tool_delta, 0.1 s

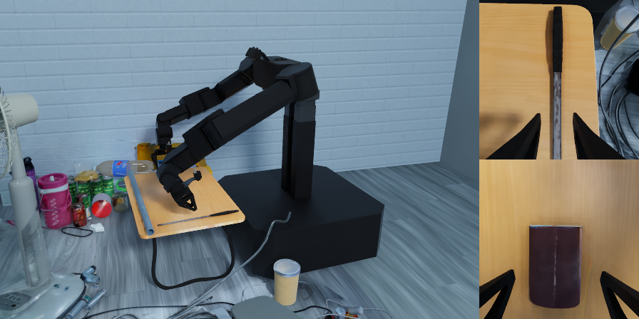R -339 732 1895, 11 93 -34, -94 -1 -33, 93. L -179 732 1482, 54 82 20, 36 -1 -93, 34. Base. Camera 790, 0 34 94, 100 0 0

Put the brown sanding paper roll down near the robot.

R492496510501498500501 L509500491500501501501 B500500500
